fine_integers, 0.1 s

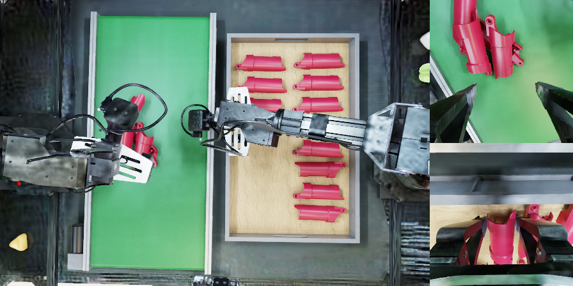R 80 -57 31, 0 -21 -98, 100 0 0, 37. L 0 199 162, 11 -6 -99, -29 -96 3, 64. Camera 10 -1 885, 3 3 -100, 2 -100 -3
7960,-5748,3087,21131,21060,-2276,3701,-16,19949,16192,30541,-4556,1784,6415

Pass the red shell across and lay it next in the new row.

7960,-5748,3087,21131,21060,-2276,5237,1729,19440,14080,30367,-4306,2337,4908
